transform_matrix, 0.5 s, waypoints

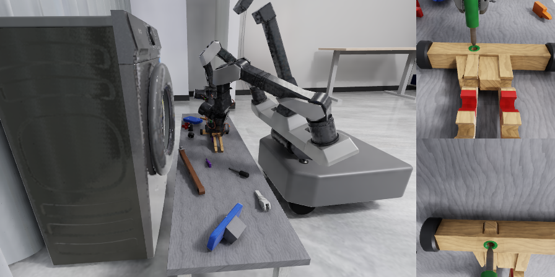R 275 -203 376, 8 69 -72, -100 6 -5, 10. L 266 -84 330, -4 -63 -78, -100 5 1, 42. Camera 451 1023 770, -12 -92 -37, -99 13 -1
right matrix: -0.013 -0.997 0.076 0.275 -0.723 0.062 0.688 -0.203 -0.690 -0.046 -0.722 0.376; gripper: 0.010
left matrix: -0.031 -0.999 -0.036 0.266 -0.775 0.046 -0.630 -0.084 0.631 0.009 -0.776 0.330; gripper: 0.042

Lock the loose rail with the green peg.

right matrix: -0.013 -0.997 0.075 0.275 -0.724 0.061 0.687 -0.202 -0.689 -0.045 -0.723 0.365; gripper: 0.000
left gripper: 0.000
